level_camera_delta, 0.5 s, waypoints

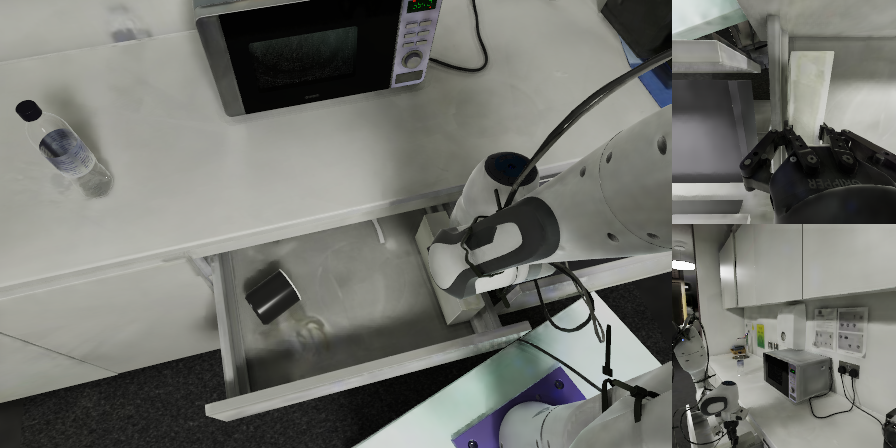R 233 824 339, 0 100 0, -97 0 -24, 42. Camera 1118, -1 89 46, 100 1 0

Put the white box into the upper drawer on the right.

R501462490499500500459
